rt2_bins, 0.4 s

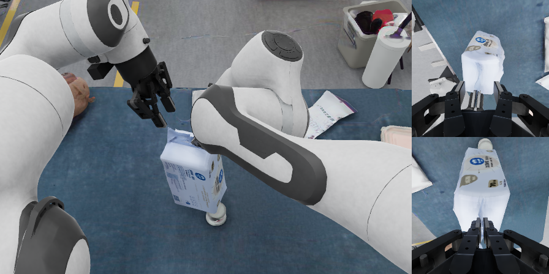R 377 47 337, 8 39 -92, -96 27 3, 4. L 413 123 377, -26 -38 -89, 95 -28 -15, 43. Camera -107 14 1068, 56 2 -83, 4 -100 0

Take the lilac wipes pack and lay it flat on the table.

0 128 128 128 127 128 128 255 124 120 111 128 128 129 159
